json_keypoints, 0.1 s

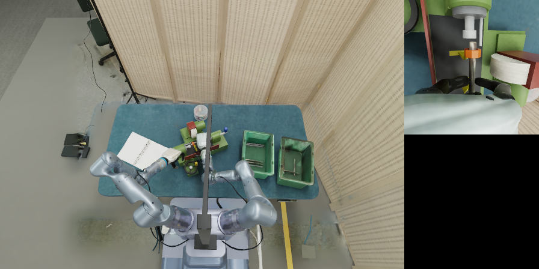R 496 50 131, 31 15 -94, 85 40 34, 9, tips 1 107 99, -20 120 129, -26 79 87, -42 75 79, -59 69 78. L 330 162 169, -18 -36 -91, 85 -52 4, 44, tips 4 87 123, 21 126 146, 30 69 105, 44 68 91, 58 62 77. Camera -152 -7 1407, 48 3 -88, 3 -100 -2
{"right": {"points": [459.4, 32.1, 243.4, 484.1, 43.9, 125.7, 508.4, 55.5, 135.5], "thumb": [1.1, 106.8, 99.0], "index": [-19.8, 119.8, 129.4], "middle": [-26.0, 78.6, 86.8], "ring": [-41.6, 74.5, 78.7], "little": [-58.9, 69.0, 77.6]}, "left": {"points": [351.5, 205.9, 278.5, 356.9, 145.5, 170.2, 302.4, 178.7, 167.7], "thumb": [3.6, 86.5, 123.3], "index": [21.3, 126.0, 145.6], "middle": [29.7, 68.6, 105.3], "ring": [44.0, 68.0, 90.9], "little": [58.1, 62.1, 76.6]}}

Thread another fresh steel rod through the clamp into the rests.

{"right": {"points": [459.3, 32.5, 241.0, 487.3, 45.9, 124.6, 504.3, 54.0, 131.4], "thumb": [1.0, 106.8, 99.2], "index": [-19.7, 119.5, 129.3]}, "left": {"points": [351.0, 207.0, 278.8, 360.3, 145.0, 170.4, 298.8, 182.2, 167.7], "thumb": [3.4, 87.3, 122.5], "index": [21.3, 125.1, 145.5], "middle": [29.7, 68.6, 105.2], "little": [58.1, 62.1, 76.5]}}
